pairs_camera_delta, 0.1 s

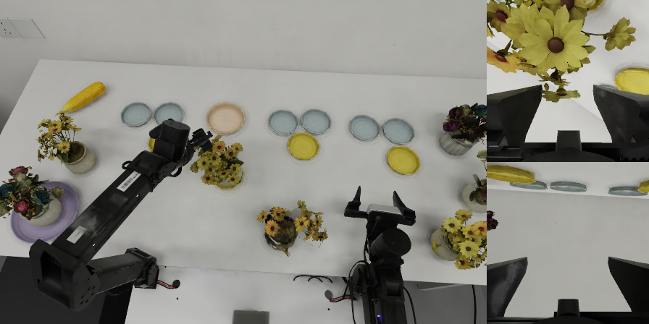R 371 85 820, 20 -80 56, -98 -13 15, 88. L -135 -50 846, 21 -27 94, -83 45 32, 57. Camera 889, 0 -47 -89

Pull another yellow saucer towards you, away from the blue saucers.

R: position x=+0 y=+0 z=+0 | L: position x=-1 y=+3 z=-11 rotation rx=+0.2 ry=+0.6 rz=+0.1 grip=+1
